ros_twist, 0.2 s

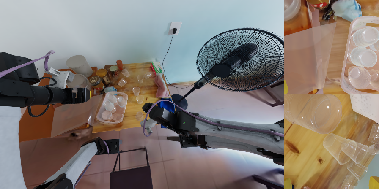R 187 6 137, 52 42 -74, 44 61 66, 74. L 238 363 288, 46 -1 -89, -1 -100 1, 94. Camera 46 73 638, 46 -6 -89, -6 -100 3

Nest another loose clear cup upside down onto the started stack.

right_twist: {linear: {x: 0.072, y: -0.044, z: 0.034}, angular: {x: 0.96, y: 0.75, z: -0.56}}
right_gripper: {position: 0.080}
left_twist: {linear: {x: 0.000, y: 0.000, z: 0.000}, angular: {x: 0.00, y: 0.00, z: 0.00}}
left_gripper: {position: 0.094}
